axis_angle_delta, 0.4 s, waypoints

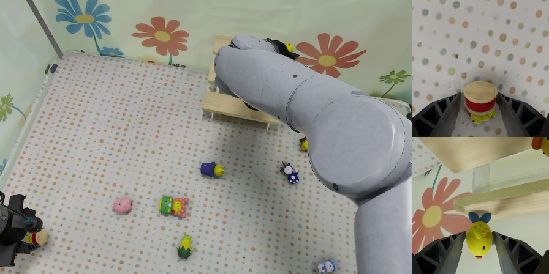R 676 -94 171, 72 -36 -59, 45 89 0, 29. L 176 400 18, 3 -13 -99, -97 -26 0, 39. Camera 112 -3 819, 43 8 -90, 18 -98 0

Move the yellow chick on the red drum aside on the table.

right position: 0.0 -0.1 0.0; rotation: -0.22 -0.04 -0.97 0.4; gripper: 4.2
left position: 0.0 -0.2 0.0; rotation: -0.10 -0.40 0.91 0.2; gripper: 1.4
